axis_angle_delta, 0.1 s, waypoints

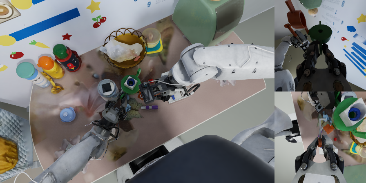R 309 -160 252, 8 51 -86, 97 -23 -4, 10. L 376 -56 242, 39 -88 25, 91 41 3, 8. Camera 213 -20 914, 22 -14 -97, -54 -84 0

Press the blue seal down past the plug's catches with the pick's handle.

right position: 2.1 1.2 3.4; rotation: 0.95 -0.30 -0.04 6.7; gripper: 0.0
left position: 0.2 0.2 0.1; rotation: -0.81 0.44 -0.39 1.2; gripper: 0.0
